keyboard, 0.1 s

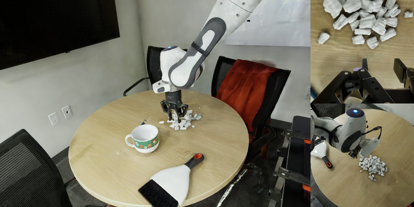R 43 505 737, 1 100 0, 82 -1 -58, 46. Camera 581, -5 48 87, 99 11 0

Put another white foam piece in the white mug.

-
